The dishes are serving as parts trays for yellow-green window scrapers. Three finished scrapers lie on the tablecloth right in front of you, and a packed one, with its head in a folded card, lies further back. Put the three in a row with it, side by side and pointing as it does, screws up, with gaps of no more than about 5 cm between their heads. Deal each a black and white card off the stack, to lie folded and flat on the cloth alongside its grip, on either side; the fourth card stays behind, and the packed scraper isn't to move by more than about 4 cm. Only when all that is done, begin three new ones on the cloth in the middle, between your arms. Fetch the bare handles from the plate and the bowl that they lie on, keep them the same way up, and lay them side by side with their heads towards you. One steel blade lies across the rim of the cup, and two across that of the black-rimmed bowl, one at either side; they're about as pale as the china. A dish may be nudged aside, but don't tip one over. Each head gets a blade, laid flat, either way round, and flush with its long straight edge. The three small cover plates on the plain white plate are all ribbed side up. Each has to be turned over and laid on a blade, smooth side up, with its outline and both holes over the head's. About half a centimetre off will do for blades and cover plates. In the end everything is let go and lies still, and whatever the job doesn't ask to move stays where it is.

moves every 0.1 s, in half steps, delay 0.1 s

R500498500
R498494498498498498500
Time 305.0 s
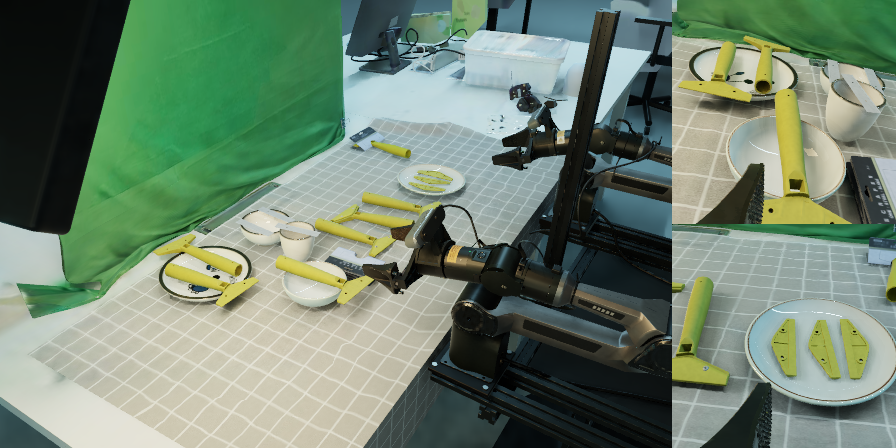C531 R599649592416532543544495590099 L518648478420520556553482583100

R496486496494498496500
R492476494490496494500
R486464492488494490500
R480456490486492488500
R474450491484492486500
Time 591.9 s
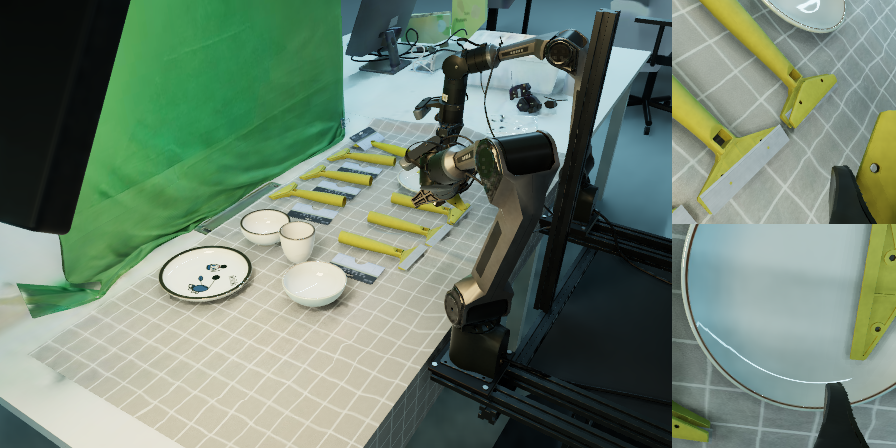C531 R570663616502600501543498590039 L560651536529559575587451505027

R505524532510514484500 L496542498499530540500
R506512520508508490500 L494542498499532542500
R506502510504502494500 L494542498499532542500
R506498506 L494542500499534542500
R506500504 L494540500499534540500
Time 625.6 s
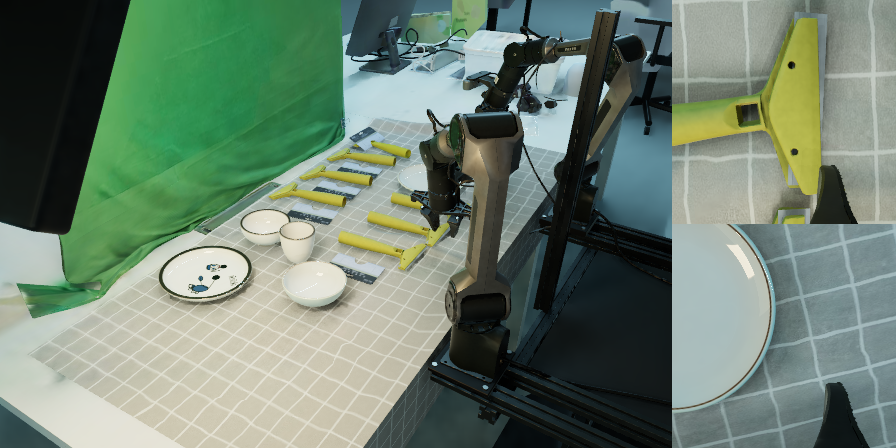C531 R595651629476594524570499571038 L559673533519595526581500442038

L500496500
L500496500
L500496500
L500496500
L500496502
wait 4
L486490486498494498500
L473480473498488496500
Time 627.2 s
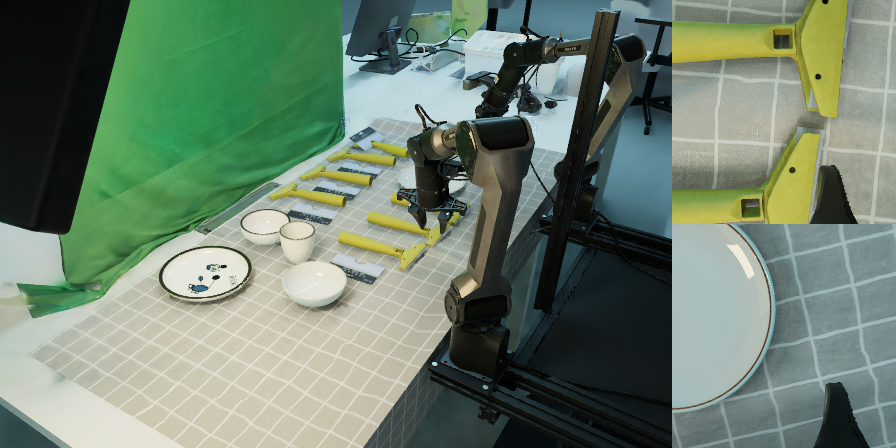C531 R595651629476594524570499571038 L549665524516594530590499456038

L451464437504466494500
L453464439506464496500
L453464439506462496500
L461470447506466496500
L465472451506468496500
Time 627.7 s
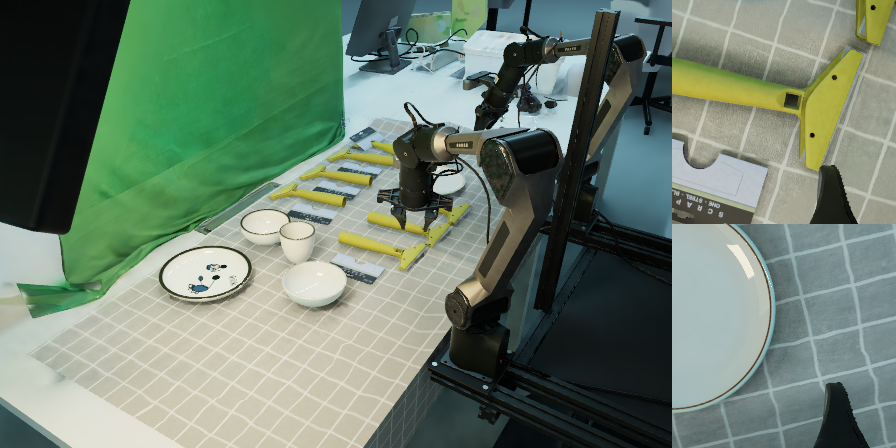C531 R595651629476594524570499571038 L537657512508593536598499479038

L469476455506470496500
L473480461506472498500
L479484466506478498500
L490490478504486496500
L494492482504488496500
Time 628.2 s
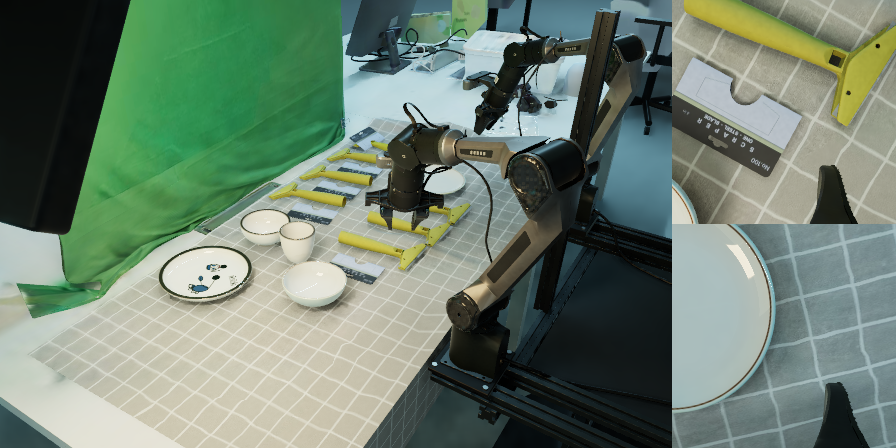C531 R595651629476594524570499571038 L531652504502592540600500496038

L494494484504488498500
L494492486504488498500
L494494486504490498500
L494494486504490498500
L494494486504490498500
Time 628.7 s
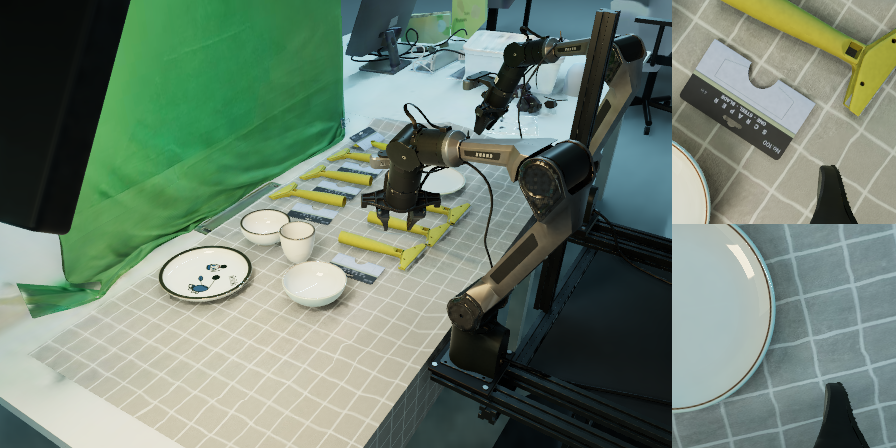C531 R595651629476594524570499571038 L528650501498591542600500504038

L496494488504490498500
L500496492502494498500
L502498496
L504500498
hold
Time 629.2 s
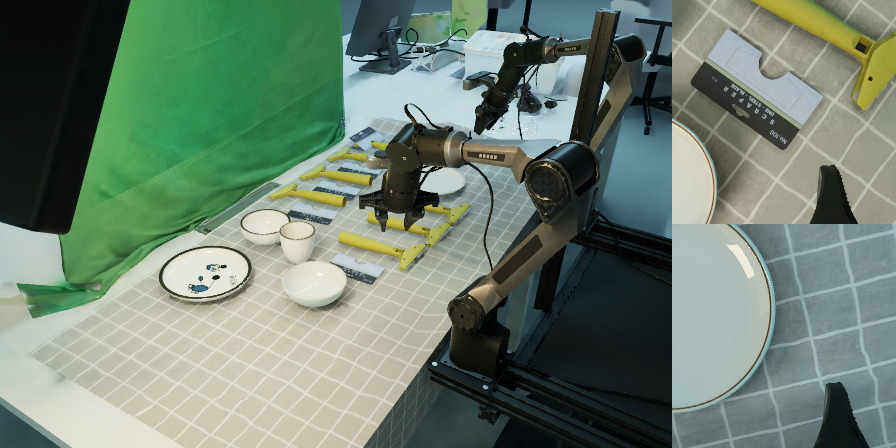C531 R595651629476594524570499571038 L527650500498591542600500506038

hold
hold
hold
hold
hold
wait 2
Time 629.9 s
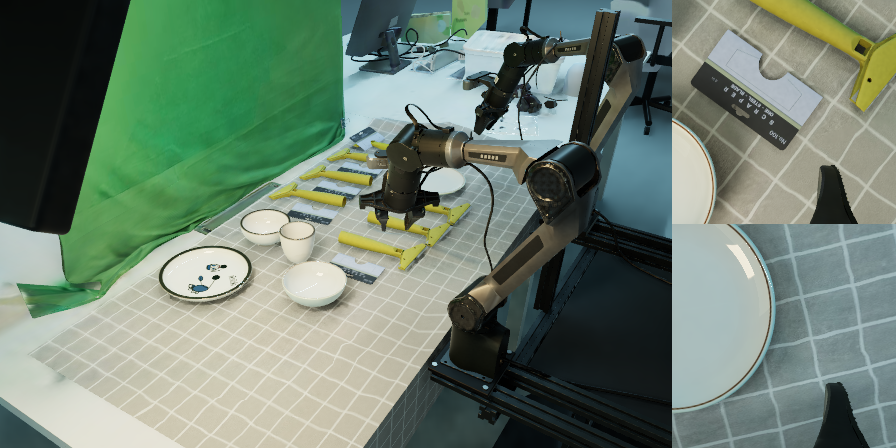C531 R595651629476594524570499571038 L528649500498591542600499507038

hold
hold
hold
hold
hold
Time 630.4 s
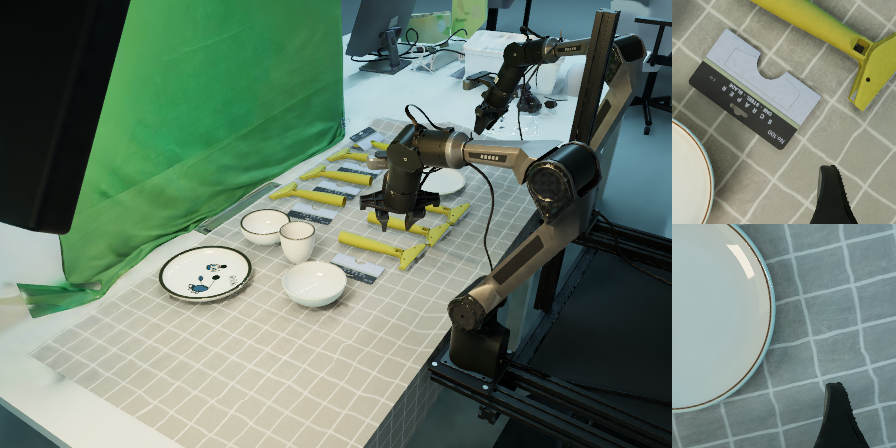C531 R595651629476594524570499571038 L528650500498591542600499507038

hold
hold
hold
hold
hold
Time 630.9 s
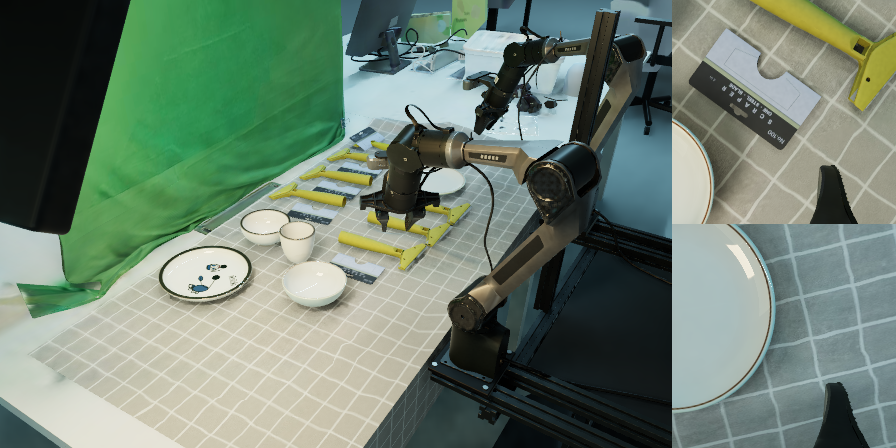C531 R595651629476594524570499571038 L528650500498591542600499507038

hold
hold
hold
hold
hold
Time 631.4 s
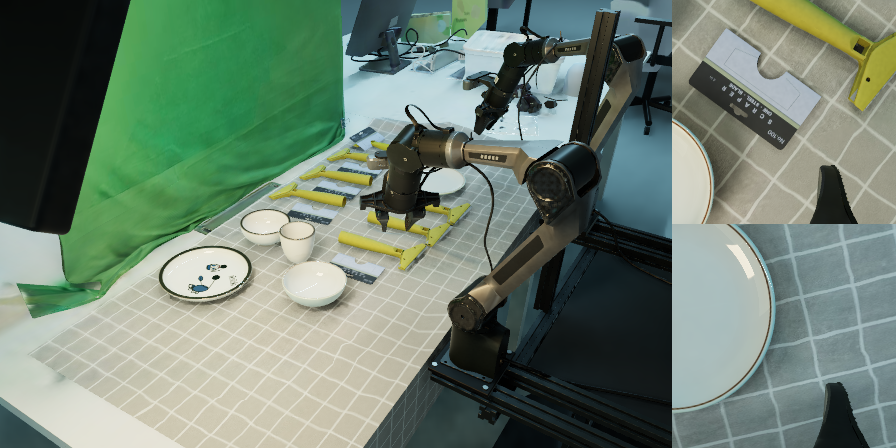C531 R595651629476594524570499571038 L528650500498591542600499507038

done
